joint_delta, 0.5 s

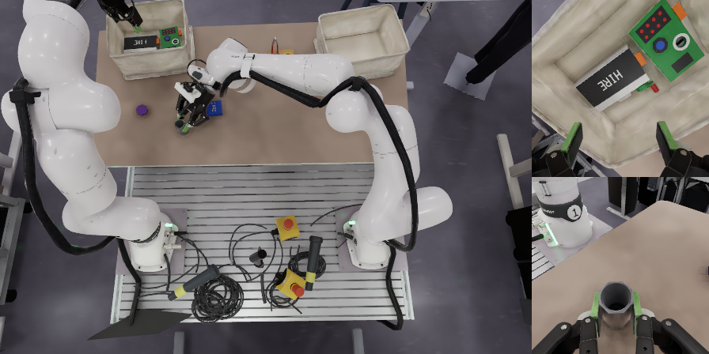R joints 17 59 47 -78 27 123 -104, 352 279 41, -62 61 -49, 70 71 0, 36. L joints -4 20 8 -85 -3 106 37, 668 452 173, -1 1 -100, -49 -87 -1, 82. Camera -141 -26 1069, 28 0 -96, -1 -100 -1

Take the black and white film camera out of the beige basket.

R497495501501501494503524 L567555458506496548893501
